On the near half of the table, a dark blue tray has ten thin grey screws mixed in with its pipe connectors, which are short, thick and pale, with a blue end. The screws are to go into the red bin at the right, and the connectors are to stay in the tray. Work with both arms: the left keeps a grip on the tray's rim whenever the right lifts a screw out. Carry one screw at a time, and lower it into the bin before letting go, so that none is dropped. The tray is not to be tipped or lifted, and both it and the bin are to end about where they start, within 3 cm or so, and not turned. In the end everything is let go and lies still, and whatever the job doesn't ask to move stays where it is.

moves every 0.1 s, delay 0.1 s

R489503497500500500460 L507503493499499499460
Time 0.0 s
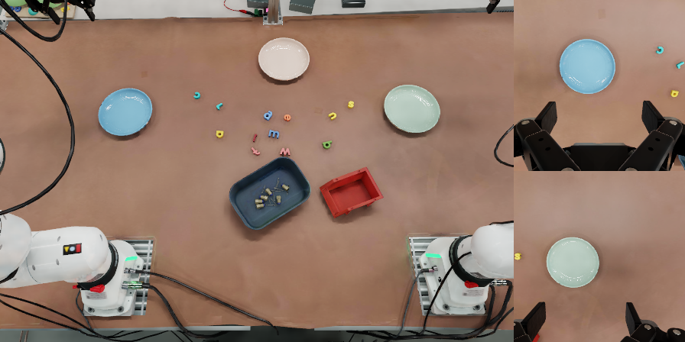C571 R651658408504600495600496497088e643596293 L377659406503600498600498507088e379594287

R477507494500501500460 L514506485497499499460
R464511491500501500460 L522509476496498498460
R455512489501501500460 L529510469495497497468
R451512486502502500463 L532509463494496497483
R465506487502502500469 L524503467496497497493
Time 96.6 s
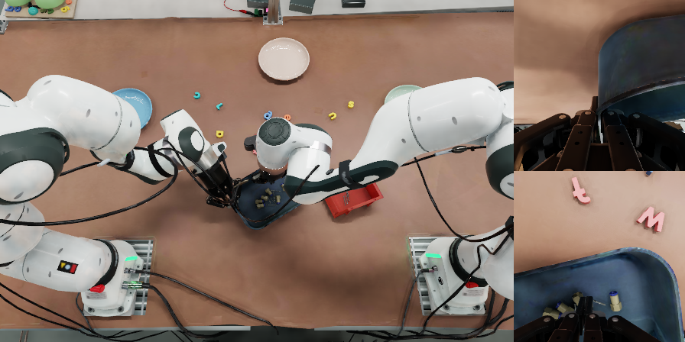C571 R504744324501600500595499531005e601612300 L476746300546566441585486551005e400601296

R499501498
R499501498
R499500498
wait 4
R500490499
R500479500500500499495
R510463499501500496495
R520449499503500494495
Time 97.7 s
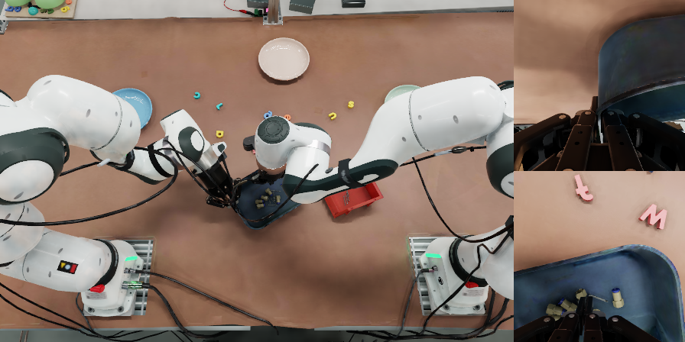C571 R504743323501600499595499531005e602611300 L476746300546566441585486551005e400601296

R534451497504500494495
R545459495505500495495
R554470494505500496495
R550483494505500496495
R553490494504501497495
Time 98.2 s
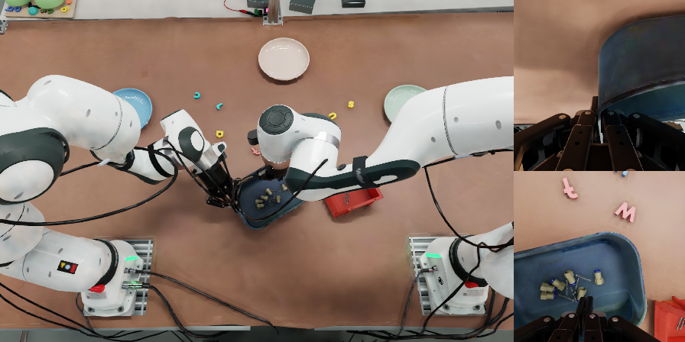C571 R512729322507600500595493531005e608604293 L476746300546566441585486551005e400601296

R555493493504501497495
R559494493504501497495
R549493496504500498495
R550493496505500499495
R551494496505500499495
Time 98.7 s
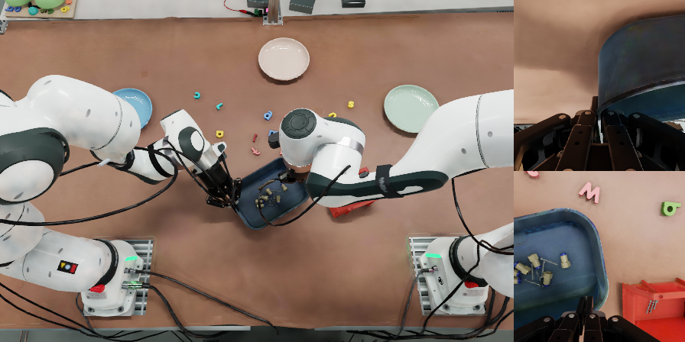C571 R528727319513599499594488531005e615598285 L476746300546566441585486551005e400601296

R556495495506501499495
R547495497506501500495
R549495497506501500495
R551495497506501500495
R555495497506501499495
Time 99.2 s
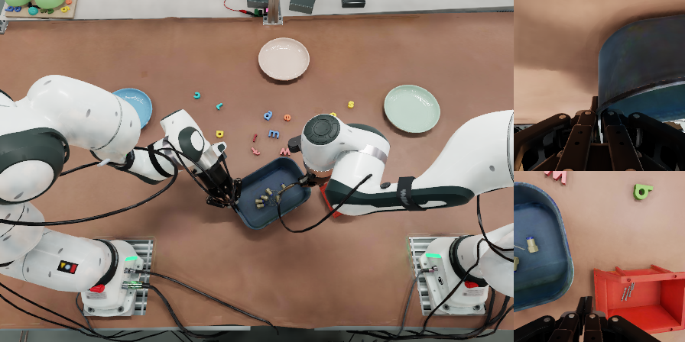C571 R542727316517599500594484532005e622594276 L476746300546566441585486551005e400601296

R546495500506501500495
R547501501507501500495
R548507501507501500495
R546510501506501500495
R539521502505501500495
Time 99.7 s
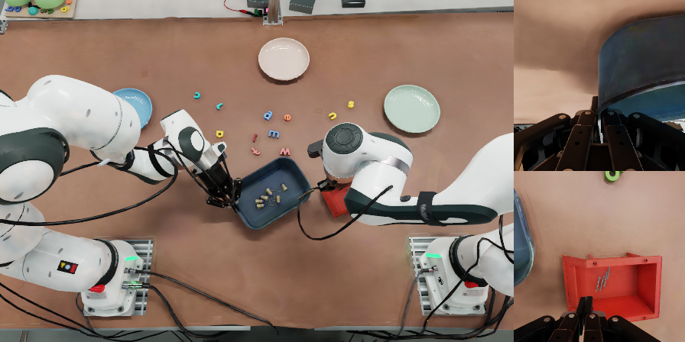C571 R557729314521598502593480531005e627591267 L476746300546566441585486551005e400601296

R532530503505501502495
R524529505505500502495
R518532506505500502495
R511532507505500501495
R507532507504501501495
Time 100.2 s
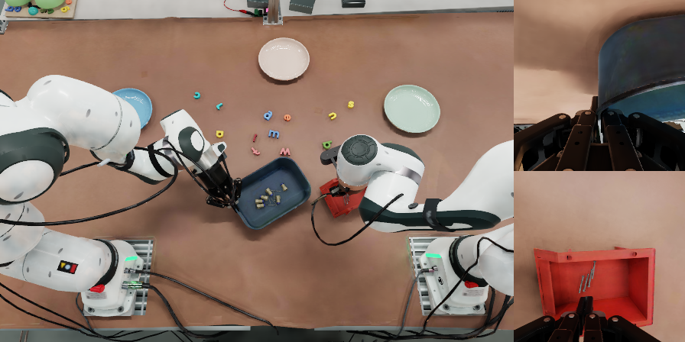C571 R566738313521598503593479531005e627591267 L476746300546566441585486551005e400601296

R504528505503501501495
R503525504503501501495
R503520505503501501495
R502516505504501501495
R501514506504501501495
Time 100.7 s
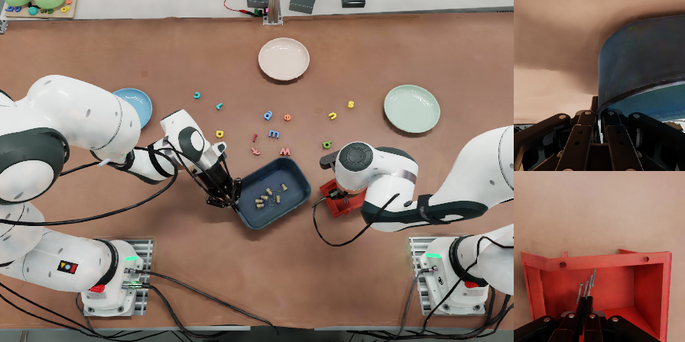C571 R567747313521598503593479531005e624593275 L476746300546566441585486551005e400601296

R501512507504501502495
R500509507504501502495
R501510508504501502495
R501510507504500501495
R501510507503500501495
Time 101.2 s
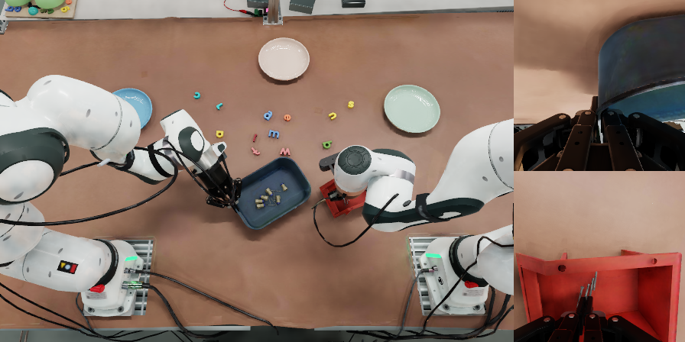C571 R567750313521598504593479531005e622594279 L476746300546566441585486551005e400601296

R500508506503501502495
R499506507503501502495
R500504507503501502495
R500503507504501502495
R501503507504501502495
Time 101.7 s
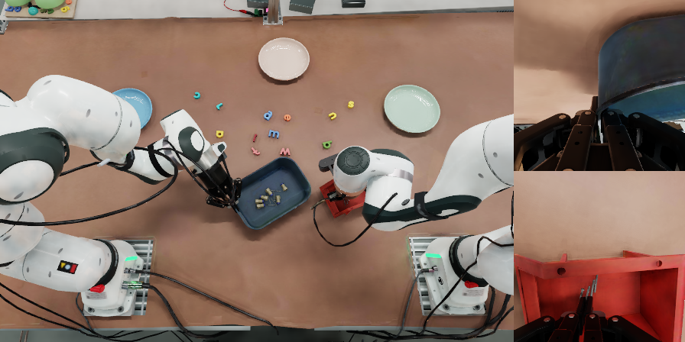C571 R567751313521598503593479531005e621595281 L476746300546566441585486551005e400601296

R501503507504500502495
R501503506504500501495
R501503506503500501495
R501503506503501501495
R501503506503501501495
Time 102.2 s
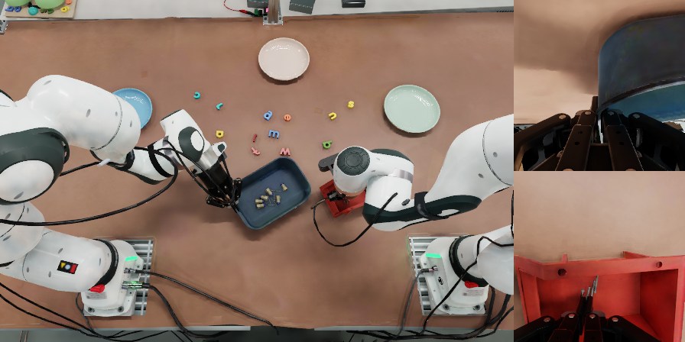C571 R567751313521598504593479531005e621595281 L476746300546566441585486551005e400601296

R501502506503501501495
R502502506503501501495
R502502506503501501495
R502502506503501501514
R502502506503501501512
R502502506503501501512
R502502505503500501500
R501490502
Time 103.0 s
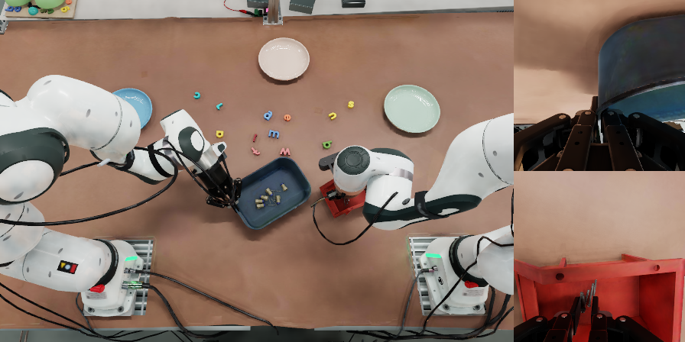C571 R567751314521598505593479530017e621595281 L476746300546566441585486551005e400601296

R501479499
R498463498
R496448498
R491447499502494500492
R487452498501489501492
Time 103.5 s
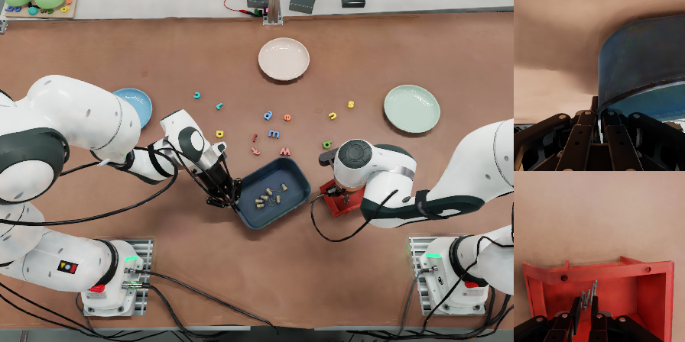C571 R565745316520598504593480530017e623593277 L476746300546566441585486551005e400601296

R479465496499482502492
R473477494497478502500
R466487494495476502500
R462493494494475502500
R458497494493474502500
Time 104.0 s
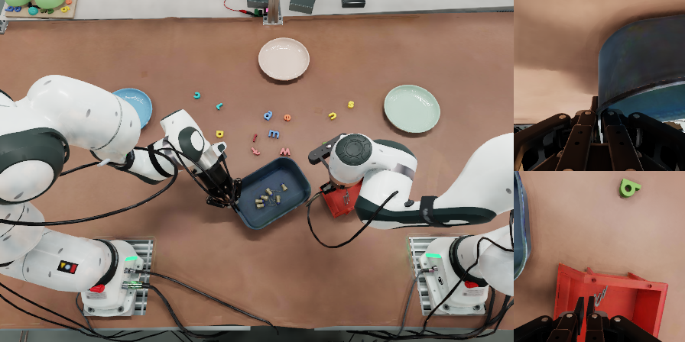C571 R556735318515598510584483551009e626592270 L476746300546566441585486551005e400601296

R455500495493474501500
R453502497494473501500
R452502498494473501500
R453502499494472502500
R453502499495472502500
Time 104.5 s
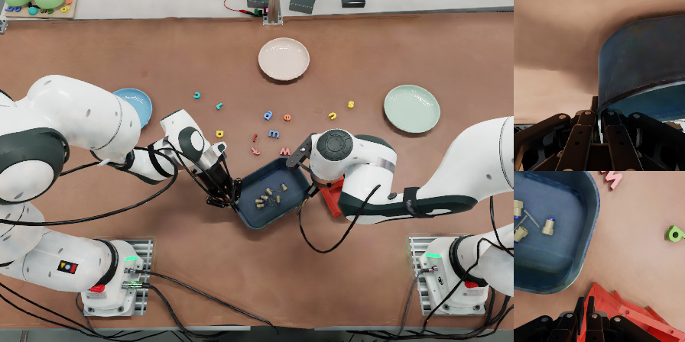C571 R540734318508599507565489576009e621594277 L476746300546566441585486551005e400601296

R452502500495472502500
R449502499495472502500
R450504498495472501500
R452506498495473501500
R466505497496480500500
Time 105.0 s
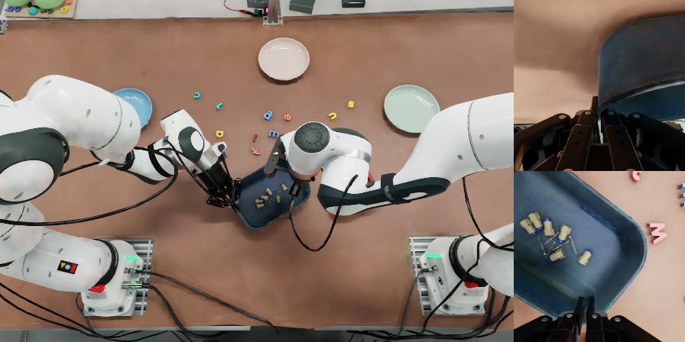C571 R524735320502600504536495593009e614599288 L476746300546566441585486551005e400601296

R471508497496480500500
R475508496497479500500
R480506495498481500500
R483507495498487500500
R487508495499492499500
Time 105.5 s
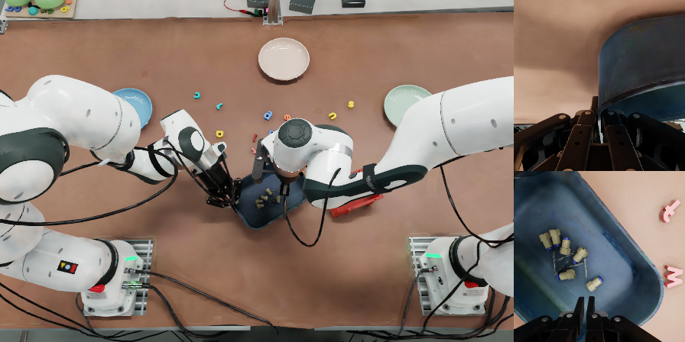C571 R514739321500600501515499599009e609604296 L476746300546566441585486551005e400601296

R489508495500494499500
R490508494500495499500
R491507495500496499500
R492505496
R493505497
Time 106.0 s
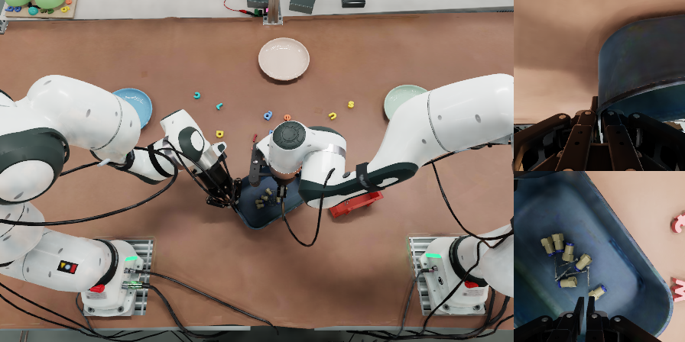C571 R512742320500600499511501599009e607607299 L476746300546566441585486551005e400601296

R494505498
R494505497
R494503497
R494501497
R494499497
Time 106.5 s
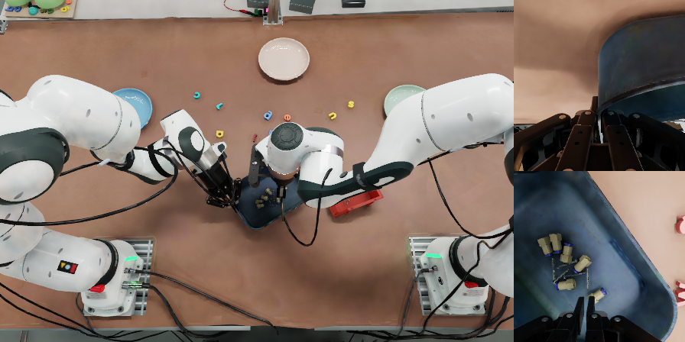C571 R512745320501600499510501599009e606609300 L476746300546566441585486551005e400601296

R494498497
R494498497
R496498498
hold
hold
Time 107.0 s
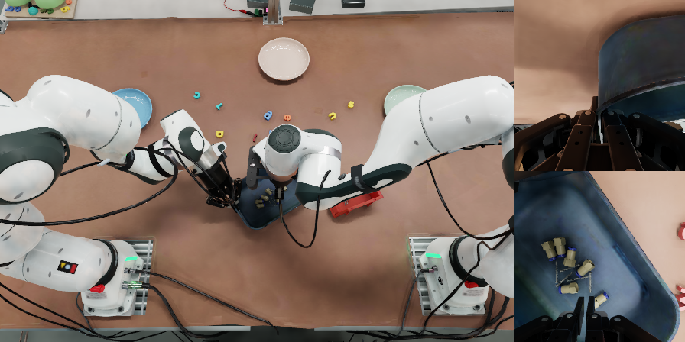C571 R510744319501600500508500600009e605609300 L476746300546566441585486551005e400601296

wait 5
R499506500
R498512501
R498521500500499500500
R497527499
R497528498
